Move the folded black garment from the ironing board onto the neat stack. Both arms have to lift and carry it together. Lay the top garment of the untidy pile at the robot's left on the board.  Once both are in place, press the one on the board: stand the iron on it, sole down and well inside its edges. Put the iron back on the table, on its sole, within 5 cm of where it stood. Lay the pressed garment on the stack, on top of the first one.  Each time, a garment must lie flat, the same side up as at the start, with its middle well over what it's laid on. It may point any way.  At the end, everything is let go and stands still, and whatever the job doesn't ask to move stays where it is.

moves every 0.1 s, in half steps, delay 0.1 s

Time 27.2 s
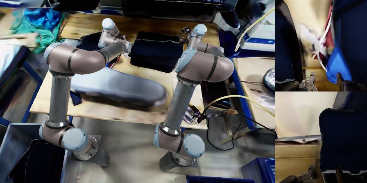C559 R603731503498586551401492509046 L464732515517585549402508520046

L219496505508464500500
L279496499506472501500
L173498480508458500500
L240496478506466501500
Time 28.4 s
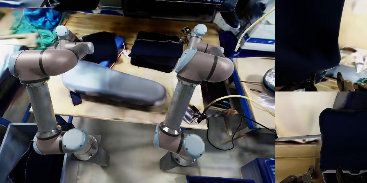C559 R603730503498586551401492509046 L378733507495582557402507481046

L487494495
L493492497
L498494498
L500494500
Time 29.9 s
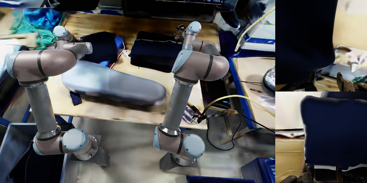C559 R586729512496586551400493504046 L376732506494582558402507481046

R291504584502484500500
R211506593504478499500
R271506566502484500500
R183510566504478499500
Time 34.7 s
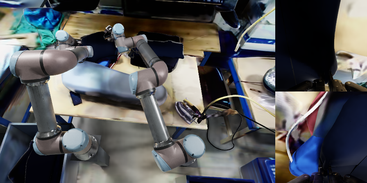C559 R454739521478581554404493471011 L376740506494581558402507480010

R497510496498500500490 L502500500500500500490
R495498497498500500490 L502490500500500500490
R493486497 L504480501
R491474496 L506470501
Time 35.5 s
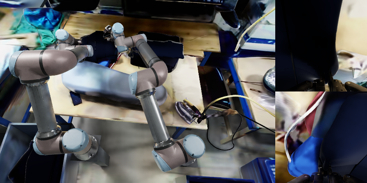C559 R453738520478582553404493472011 L377738506495582557402507481010

R496480501 L503482504
R498484500 L501486504
R498486500 L498490502
R500488500 L498496502
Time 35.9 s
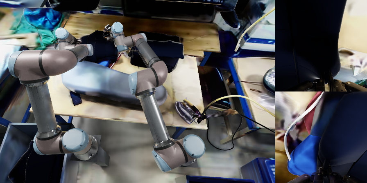C559 R453737520478582553404493471011 L377736506495582558402507481010

R500492502
hold
L500504500
L500504498
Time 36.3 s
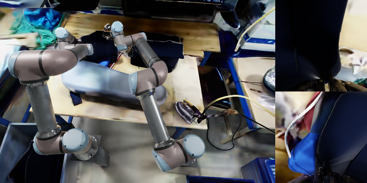C559 R453735520478582553404493471011 L377735506494581558402507481010

R502504500 L500504498
R502506500 L500504498
R502506500 L500504498
R502506500 L500506498
R500504500 L500506498
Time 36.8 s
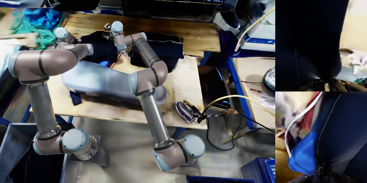C559 R453735520478582553404493472011 L377735506494581558402507481009

L500504498
hold
hold
hold
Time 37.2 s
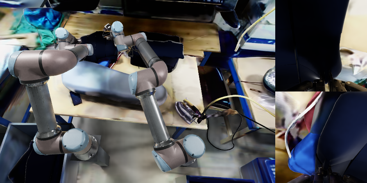C559 R453735520478582553404493472011 L377735506494581558402507481009

hold
R508496498 L511494502
R516490499 L521490502
R524486497 L533484501
R528476498 L541478502
R530470498 L546472503
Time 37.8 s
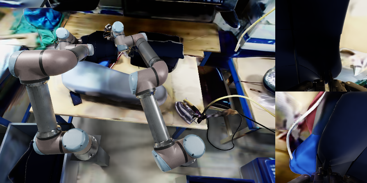C559 R455735520478582553404493472010 L379735506495582557402507481009

R531470500 L547470502
R526472499 L541474502
R528472498 L543474499
R530472496 L542472497
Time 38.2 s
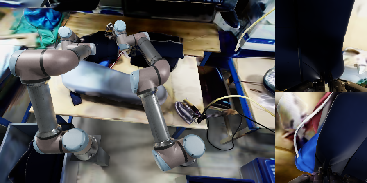C559 R458733520478582553404493472010 L384733506494582557402507481009

R533470493 L544472495
R535468493 L546470495
R537468490 L546470495
R537468490 L548470494
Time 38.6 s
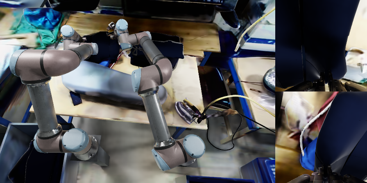C559 R462731519478582553404493472010 L389730506494582557402507481009

R533472491 L542474495
R533472491 L542474493
R535470491 L541474491
R536470488 L543472489
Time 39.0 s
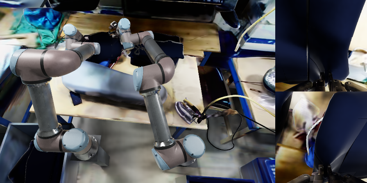C559 R466728518478582553404493472010 L394728505495582557402507481009

R538468488 L544472487
R538468486 L544470487
R538468486 L544470487
R534470489 L539472490
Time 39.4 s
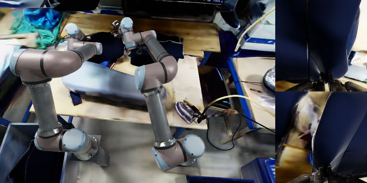C559 R470725517478582553404493471010 L399725503495582557402507481009

R534470489 L539472490
R534468489 L539470490
R534466489 L540468488
R536464486 L540466488
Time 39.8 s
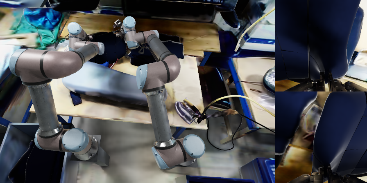C559 R474723515478582553404493472010 L403722502495582557402507481009

R536464486 L542466487
R536464486 L542466487
R532468489 L537470490
R529464490 L531466492
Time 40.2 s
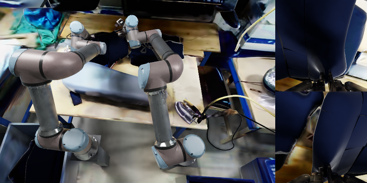C559 R478720514478582553404492471010 L408719500495582557402507481009

R525460491 L527460492
R523454491 L525456493
R523450491 L525452493
R523448491 L524448495
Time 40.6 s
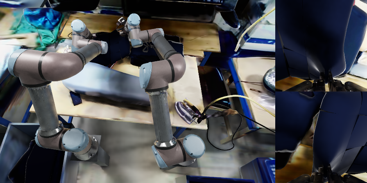C559 R481716513478582553404493471010 L411716499494582557402507481009

R523448491 L524446495
R519454494 L520452496
R516456489 L517452492
R511454485 L514452489
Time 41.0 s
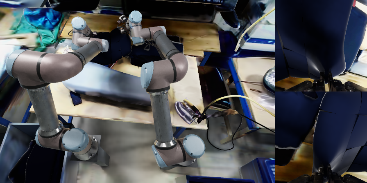C559 R483711512478582553404492471010 L413711499494582557402507481009

R510454481 L513450483
R508452478 L510448481
R508450478 L510446480
R507450476 L510448478
